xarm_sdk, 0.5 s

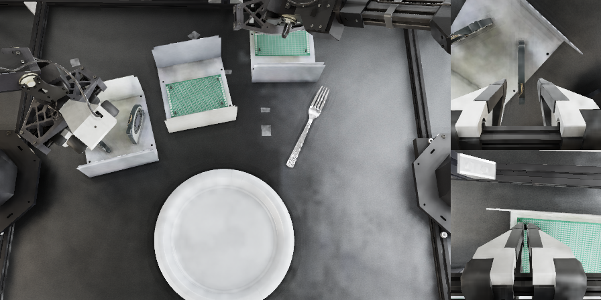R 355 -73 25, 43 16 -89, 9 -99 -13, 3. L 88 264 78, -6 -7 -100, -81 59 0, 35. Camera -161 11 788, 29 -1 -96, 0 -100 1
right.set_servo_cartesian([354.7, -73.5, 25.5, -171.6, -25.9, 1.3])
right.set_gripper_position(42)
left.set_servo_cartesian([88.1, 264.3, 78.0, 179.8, -5.4, -126.1])
left.set_gripper_position(465)

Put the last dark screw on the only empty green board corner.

right.set_servo_cartesian([355.1, -73.0, 22.9, -171.6, -25.9, 1.3])
right.set_gripper_position(0)
left.set_servo_cartesian([88.4, 264.3, 63.9, 179.9, -5.4, -126.1])
left.set_gripper_position(472)
